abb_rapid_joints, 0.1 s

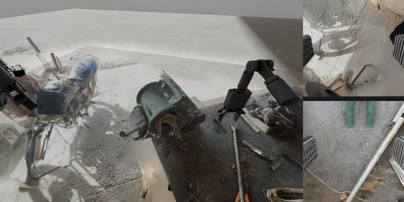R joints -47 64 90 -64 40 108 3, 630 -426 117, 0 0 -100, 8 -100 0, 78. L joints 8 62 -86 -115 -98 149 -49, 438 404 409, 28 -2 -96, -66 -73 -18, 81. Torso joints 283. Base. Camera 58 -1 698, 79 0 -61, 0 -100 0
T_ROB_R: MoveAbsJ [-46.8,63.8,90.2,-64.0,39.9,107.8,3.5], vmax, fine, tool0;
T_ROB_R: g_MoveTo 78.1;
T_ROB_L: MoveAbsJ [8.4,62.2,-85.7,-115.3,-97.5,149.2,-49.1], vmax, fine, tool0;
T_ROB_L: g_MoveTo 80.6;
Set_torso [283.0];
Set_base [0.0,0.0,0.0];

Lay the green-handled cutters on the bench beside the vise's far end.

Stop;
